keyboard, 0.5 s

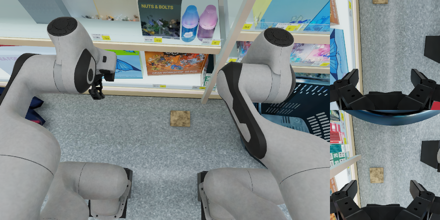R 265 735 333, -2 100 -1, -6 -1 -100, 85. L -228 724 363, 2 100 3, -3 3 -100, 85. Camera 1114, 1 94 34, 100 -1 0

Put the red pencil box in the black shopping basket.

R> d16 f33 w31 e11 x32
